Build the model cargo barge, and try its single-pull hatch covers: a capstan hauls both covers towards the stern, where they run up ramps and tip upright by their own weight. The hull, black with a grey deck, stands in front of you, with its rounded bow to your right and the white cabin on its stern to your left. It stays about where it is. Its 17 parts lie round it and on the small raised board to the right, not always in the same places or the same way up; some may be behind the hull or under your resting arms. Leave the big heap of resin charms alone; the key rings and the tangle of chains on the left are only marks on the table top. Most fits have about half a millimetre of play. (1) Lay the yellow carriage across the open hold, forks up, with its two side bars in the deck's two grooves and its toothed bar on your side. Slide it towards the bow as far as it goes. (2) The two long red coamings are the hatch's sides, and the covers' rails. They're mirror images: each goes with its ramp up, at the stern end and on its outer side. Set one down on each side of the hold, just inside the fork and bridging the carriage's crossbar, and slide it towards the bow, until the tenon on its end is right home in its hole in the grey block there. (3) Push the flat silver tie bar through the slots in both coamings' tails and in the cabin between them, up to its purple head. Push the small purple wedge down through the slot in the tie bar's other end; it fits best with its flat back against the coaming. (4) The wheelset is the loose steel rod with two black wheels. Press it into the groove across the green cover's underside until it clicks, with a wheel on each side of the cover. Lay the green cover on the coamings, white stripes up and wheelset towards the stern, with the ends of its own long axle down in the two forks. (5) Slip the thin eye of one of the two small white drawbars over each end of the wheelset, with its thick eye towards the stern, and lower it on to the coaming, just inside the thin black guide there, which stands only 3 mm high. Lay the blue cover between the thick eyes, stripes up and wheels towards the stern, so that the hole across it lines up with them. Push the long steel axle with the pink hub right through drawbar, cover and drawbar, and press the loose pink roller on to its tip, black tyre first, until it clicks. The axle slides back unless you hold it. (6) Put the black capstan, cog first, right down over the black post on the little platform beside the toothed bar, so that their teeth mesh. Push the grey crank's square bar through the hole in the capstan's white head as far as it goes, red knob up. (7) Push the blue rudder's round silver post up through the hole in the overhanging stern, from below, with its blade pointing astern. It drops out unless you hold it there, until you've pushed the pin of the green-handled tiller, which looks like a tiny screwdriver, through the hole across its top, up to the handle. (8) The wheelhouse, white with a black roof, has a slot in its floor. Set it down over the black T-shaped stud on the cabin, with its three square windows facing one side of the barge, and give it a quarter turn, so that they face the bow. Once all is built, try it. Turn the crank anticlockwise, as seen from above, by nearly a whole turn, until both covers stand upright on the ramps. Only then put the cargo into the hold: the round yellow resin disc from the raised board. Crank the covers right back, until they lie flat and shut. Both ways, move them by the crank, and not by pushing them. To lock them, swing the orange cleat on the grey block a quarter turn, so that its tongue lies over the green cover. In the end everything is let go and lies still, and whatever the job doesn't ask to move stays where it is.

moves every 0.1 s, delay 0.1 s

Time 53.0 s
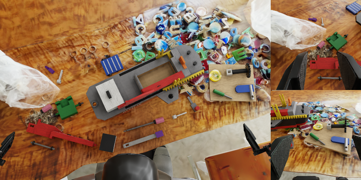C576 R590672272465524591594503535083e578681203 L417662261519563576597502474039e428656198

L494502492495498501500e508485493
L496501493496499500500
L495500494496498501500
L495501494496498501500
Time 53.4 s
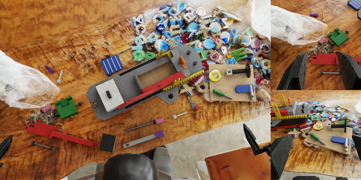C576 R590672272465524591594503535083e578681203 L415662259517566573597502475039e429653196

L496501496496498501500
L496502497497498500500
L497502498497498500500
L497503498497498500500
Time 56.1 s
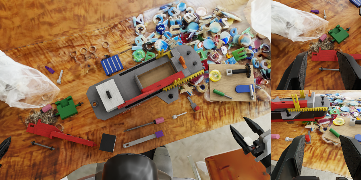C576 R576677270450530581586508550046e577681200 L415662258516568571597502476039e430651196

R482507498496494502500
R482507498496494502500
R483507497496494502500
R483507497496494502500
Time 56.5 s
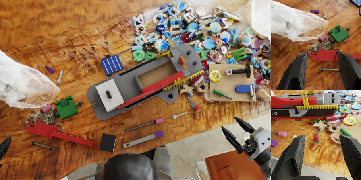C576 R570679269444533576582511556046e577681200 L415662258516568571597502476039e430651196

R488505498497496502500
R487505498497496502500
R486505498497496502500
R483506498497495502500
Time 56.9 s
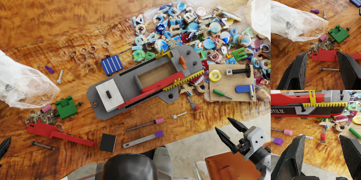C576 R565681269440535572579513560046e577681200 L415662258516568571597502476039e430651196

R482506498497494502500
R482506497497494502500
R482506497497494502500
R482505498497495503500
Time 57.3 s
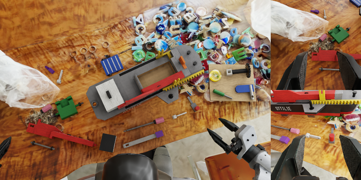C576 R559683268435537566575515565046e577682201 L415662258516568571597502476039e430651196

R485504498497496503500
R485505498497496502500
R485505498497495502500
R483505498497494502500
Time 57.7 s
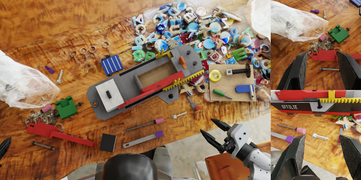C576 R554684268431538562571518568046e577682201 L415662258516568571597502476039e430651196

R482505498497494502500
R482505497497495502500
R482505497497495502500
R482505497497495502500
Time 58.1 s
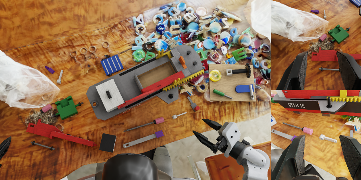C576 R548686267427539556567520572046e578683203 L415662258516568571597502476039e430651196

R482505498497495502500
R482505498497495502500
R482505497497495502500
R482505497497495502500
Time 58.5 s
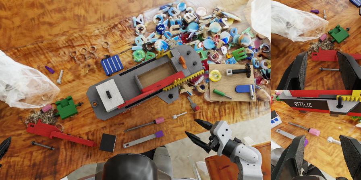C576 R543687267424539552562523575046e578683204 L415662258516568571597502476039e430651196

R482505497497495502500e502498502
R482505497497494502500e502497503
R481504497498494502500
R481503498498495502500
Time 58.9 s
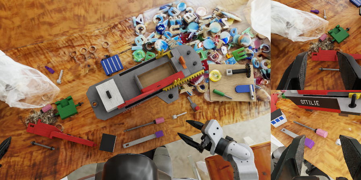C576 R537689266421540546558525578046e579683206 L415662258516568571597502476039e430651196

R481504498498495502500
R482504497498495502500
R482504497498495502500
R482504497498496502500
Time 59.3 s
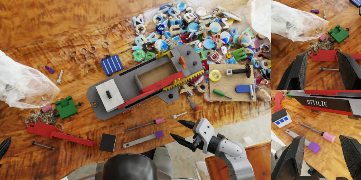C576 R531690265418540541553526581046e579683209 L415662258516568571597502476039e430651196

R481504497498496502500
R481504497498496502500
R481503497498495502500
R481503497498495502500
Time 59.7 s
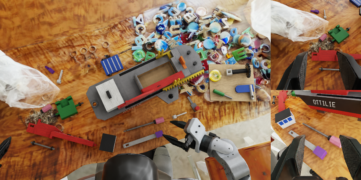C576 R525691265416540537549527583046e580684212 L415662258516568571597502476039e430651196

R481503497498495502500
R481503497498496502500
R481503497498496501500
R481502497499496501500
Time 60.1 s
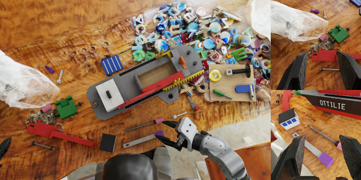C576 R519692264415541533545527585046e580683216 L415662258516568571597502476039e430651196

R481502497499496502500
R481502497498496502500
R481503497498496502500e502495513
R481503496498496501500
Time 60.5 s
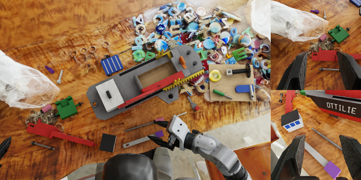C576 R513693264413541529541527587046e581683220 L415662258516568571597502476039e430651196

R481503497498497502500
R487501497499497502500
R487502497498498501500
R485501498499498501500
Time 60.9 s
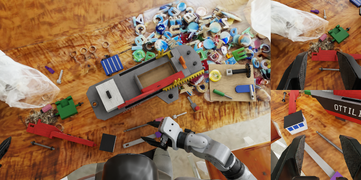C576 R508694263413541526539527588046e581682225 L415662258516568571597502476039e430651196

R481501497499497501500
R482503496498497501500
R481503495498496501500
R481503496499496501500
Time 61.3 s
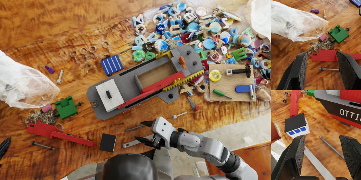C576 R502694263412541524536526590046e580683231 L415662258516568571597502476039e430651196

R481503496499497500500
R482504496499497500500
R488503496498498500500
R487502496498498500500
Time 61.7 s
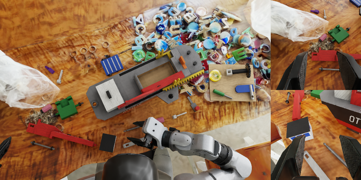C576 R496695262411541521533525591046e577685238 L415662258516568571597502476039e430651196

R486502498499498499500
R482501497500497500500
R482502497500497499500e489501520
R482503497e488500520
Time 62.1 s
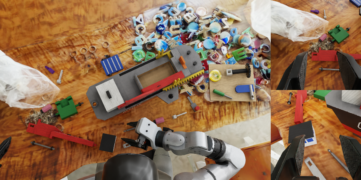C576 R491695262411542520532523592046e573686244 L415662258516568571597502476039e430651196

R482502498500498499500
R481502497500497500500
R482502497500497499500
R487502498
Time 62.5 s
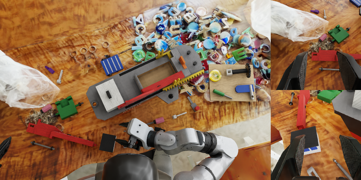C576 R485696262411542518529522593046e569687250 L415662258516568571597502476039e430651196

R488502498501498499500
R486500498
R482499498502498499500
R482500498502498498500
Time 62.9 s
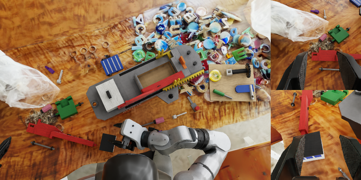C576 R481696261411542517528521594046e564688254 L415662258516568571597502476039e430651196

R482501497502498498500
R482501497502498498500
R481500498502498498500
R482500498502498498500
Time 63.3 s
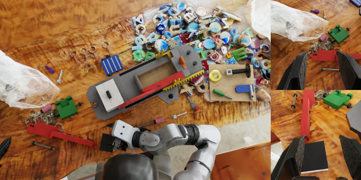C576 R475696261412544517527518595046e557688258 L415662258516568571597502476039e430651196

R486500498
R487500498502498499500
R484499498502498499500
R481498498503498499500
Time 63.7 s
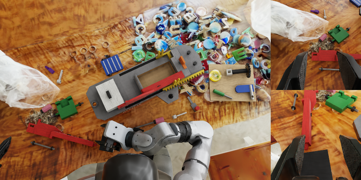C576 R470697260412545516526517595046e551688261 L415662258516568571597502476039e430651196

R481499499503498498500
R482499499503499498500
R482499499504499498500
R481499498504498498500
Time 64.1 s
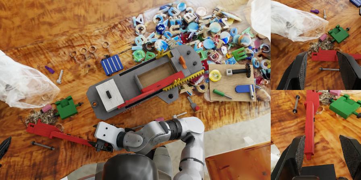C576 R464697260413547516525514596046e545687264 L415662258516568571597502476039e430651196

R481499499504498498500
R487499499503499499500
R487498499502499499500
R484497498503499498500
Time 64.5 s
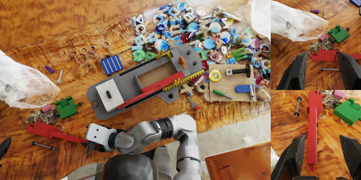C576 R460697260414549516525512596046e538686265 L415662258516568571597502476039e430651196

R481497499504499498500
R481498498503499498500
R482498499503499498500
R481497499504499498500e476498498
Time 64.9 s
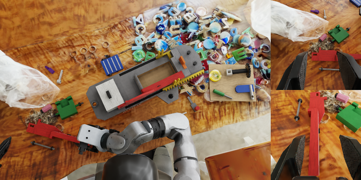C576 R454697259415551516523509597046e532684266 L415662258516568571597502476039e430651196

R482497499504499498500e476499496
R483496499504499498500
R488496502503500499500
R488496500503499499500
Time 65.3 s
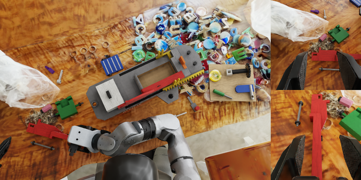C576 R449697259417553517524506597046e526683265 L415662258516568571597502476039e430651196

R488497499503499499500
R486498497503499499500e484500495
R488499497503499499500e485502494
R489498498
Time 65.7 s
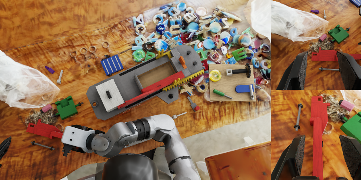C576 R445698258418554517523504597046e523682264 L415662258516568571597502476039e430651196

R490497501
R490497499502499500500
R490496497503498500500
R491496497503498500500
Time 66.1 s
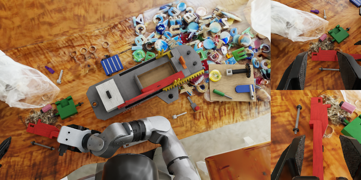C576 R443698260419555519524502597046e520683263 L415662258516568571597502476039e430651196

R492497497
R492497496e490501495
R492497496502499500500e490501494
R494496496
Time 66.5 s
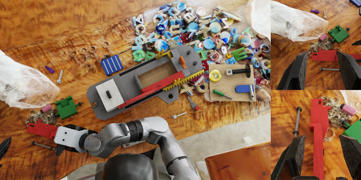C576 R441698259419555519523501597046e518682262 L415662258516568571597502476039e430651196

R496498499
R495498497
R494499496
R494500496
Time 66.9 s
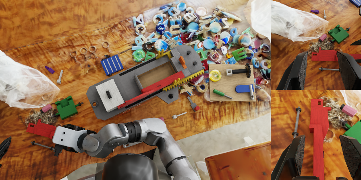C576 R440699260419555520525500597046e517683262 L415662258516568571597502476039e430651196

R494501496501498500500
R494501495
R494500495
R495498495
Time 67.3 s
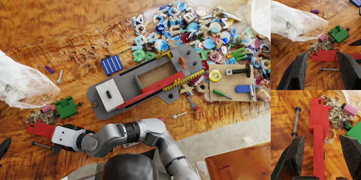C576 R439700260420556520524501597046e516683261 L415662258516568571597502476039e430651196

R496498496
R496497495502498501500
R497497495
R497496495
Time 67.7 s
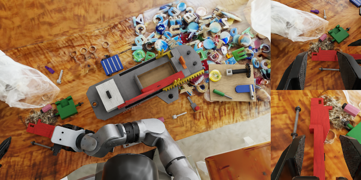C576 R439701260420556520524500597046e516683261 L415662258516568571597502476039e430651196

R497496495
R497496495
R497496495
R497496495
R497496495
R497497496
R498497496
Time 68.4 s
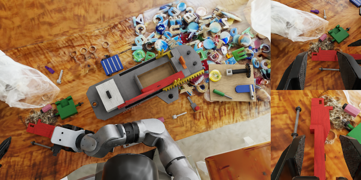C576 R439700260419556520524500597046e516683261 L415662258516568571597502476039e430651196

R498497496
R498497496
R498497496
R498497496
R498497496
R498497496
R498497496
R498498497
R498498497
R498498497
R499498498
R499498498
R499498498
R499498498
R499498498
R499498498
R499499498
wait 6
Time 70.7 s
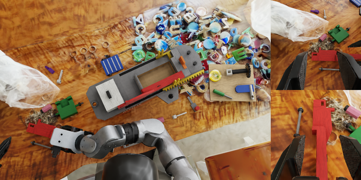C576 R438700259419555519523499597046e516683261 L415662258516568571597502476039e430651196

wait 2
R499502501
R498505501
R497509502
R497512504499501499500
R497512504
R497511503
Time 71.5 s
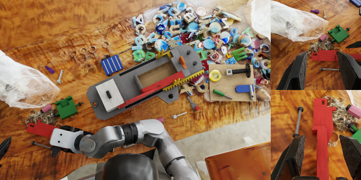C576 R437703259419555519522499597046e516683261 L415662258516568571597502476039e430651196

R498510502
R498509502
R498509502500501499500
R498508502
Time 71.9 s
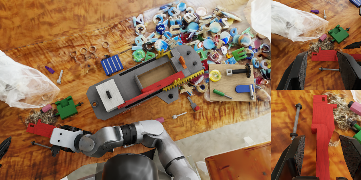C576 R436705260419556519523499597046e515684260 L415662258516568571597502476039e430651196

R499508502
R499507502
R499507502
R500505502
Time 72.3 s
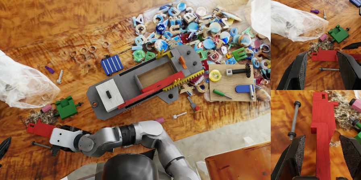C576 R436707260420556520523499597046e515684260 L415662258516568571597502476039e430651196

R500505501
R499505501
R499506502
R499507501
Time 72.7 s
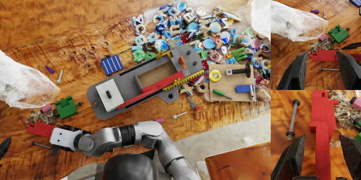C576 R435708260420556520523499597046e515685260 L415662258516568571597502476039e430651196

R499507501
R499507501
R499504501
R500504501
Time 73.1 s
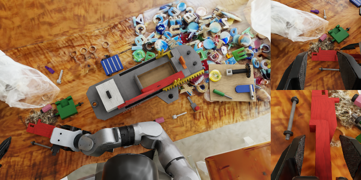C576 R435710260420556520523499597046e515685259 L415662258516568571597502476039e430651196

R500505501
R500504500
R500503501
hold
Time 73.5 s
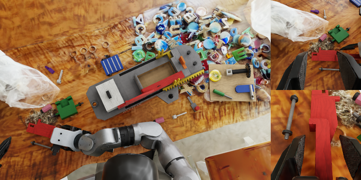C576 R435711261420556520523499597046e515686259 L415662258516568571597502476039e430651196

hold
R500501500499501500460
R500501500499501500460
R500501500499501500468
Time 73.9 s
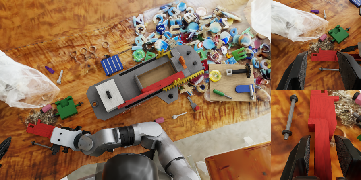C576 R435711260420556520523499597024e515686259 L415662258516568571597502476039e430651196

R501501501499500500476
R501501500499500500476
R501501501499500500476
hold
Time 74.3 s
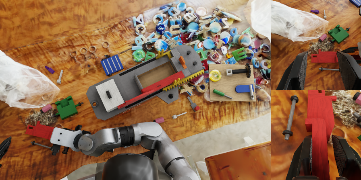C576 R435711260419556520523499597024e515686259 L415662258516568571597502476039e430651196

hold
hold
hold
hold
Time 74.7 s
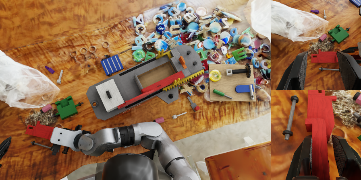C576 R435711260419556519523500597024e515686259 L415662258516568571597502476039e430651196

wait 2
R500500500500500500514
hold
R502497499
R502493498500500501491
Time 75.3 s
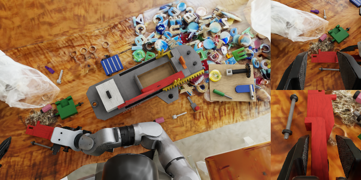C576 R435711261420556519523500597037e516686259 L415662258516568571597502476039e430651196

R505488497500500501489
R506485496499499501494
R506486496
R506485495
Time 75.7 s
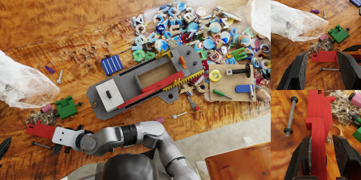C576 R437708261420556519523500597027e517686260 L415662258516568571597502476039e430651196

R506484495
R506484495
R504487496
R504489497
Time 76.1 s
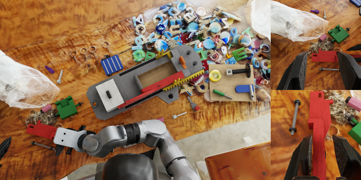C576 R440704260419556519523500597027e518685261 L415662258516568571597502476039e430651196

R502492498
R500494498
R499496498
R499497498
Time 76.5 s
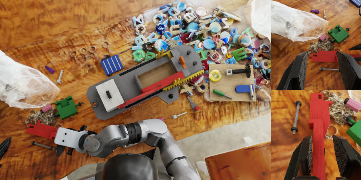C576 R440703260419556519523500597027e518685261 L415662258516568571597502476039e430651196

R499497498
R499497498
R499497498
R498497498
R498497498
R498497498
R499498499
R499497499
R499498499
R499498499
R499498499
R499498499
R499498499
R499498499
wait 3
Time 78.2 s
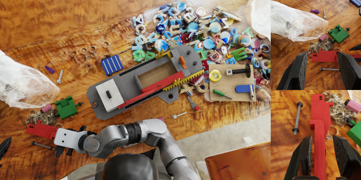C576 R440702259419556519523500597027e517684261 L415662258516568571597502476039e430651196

hold
R498496500500500500520
R497492501500500499520
R496493502500500499511
R497497503
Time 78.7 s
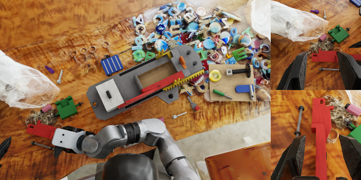C576 R439699259419556519522500597046e516683261 L415662258516568571597502476039e430651196

R497500502
R498500502
R498502501
R499504502
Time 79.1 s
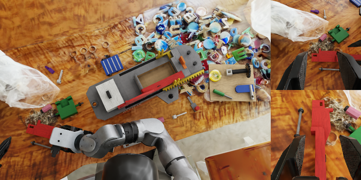C576 R438699259419556518523501597046e515682261 L415662258516568571597502476039e430651196

R499506502
R500506502
R500506502
R500505501
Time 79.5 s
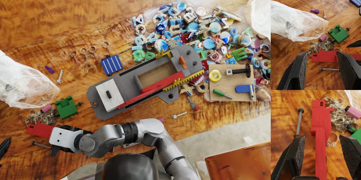C576 R437700259419556518522500597046e515682261 L415662258516568571597502476039e430651196

R501505502
R501504501
R501503501
R501503501
